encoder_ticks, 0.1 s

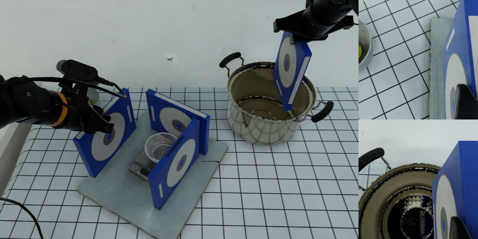R joints 6 122 -122 -6 60 9, 551 -247 269, 59 0 -81, 1 -100 1, 15. L joints -12 94 -59 -23 23 34, 411 181 174, 57 -29 -77, -47 -88 -1, 15. Camera 4 0 620, 67 2 -75, 0 -100 -3
2118,3436,656,1983,2731,2150,15,1916,3114,1373,1785,2308,2438,15

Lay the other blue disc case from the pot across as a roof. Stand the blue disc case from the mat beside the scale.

2118,3436,656,1984,2731,2150,0,1902,3118,1361,1760,2321,2467,0
